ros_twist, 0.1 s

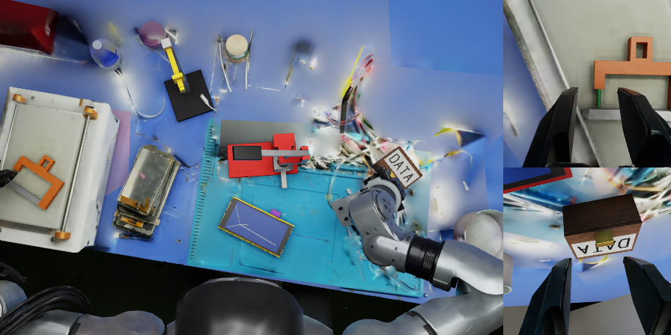R 249 -249 80, 34 -45 -83, 87 48 10, 37. L 241 418 153, 38 -24 -89, -51 -86 2, 30. Camera 159 8 873, 14 0 -99, 4 -100 1

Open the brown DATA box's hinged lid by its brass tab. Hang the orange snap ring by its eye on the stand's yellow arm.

right_twist: {linear: {x: -0.004, y: -0.007, z: -0.018}, angular: {x: -0.54, y: 0.12, z: 0.34}}
right_gripper: {position: 0.036}
left_twist: {linear: {x: 0.000, y: 0.000, z: 0.000}, angular: {x: 0.00, y: 0.00, z: 0.00}}
left_gripper: {position: 0.030}
